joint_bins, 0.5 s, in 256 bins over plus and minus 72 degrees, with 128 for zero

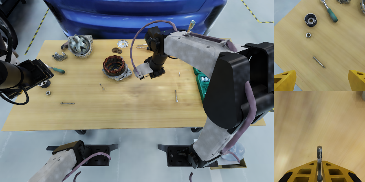R joints 22 115 89 -56 -4 -94, 378 -65 70, 10 11 -99, 89 44 14, 4. L joints 15 63 69 -64 -18 -21, 239 350 248, 40 44 -81, 68 -73 -5, 66. Camera 59 5 557, 41 0 -91, 1 -100 0

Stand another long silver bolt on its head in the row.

130 117 109 154 106 156 0 114 135 102 145 101 85 130
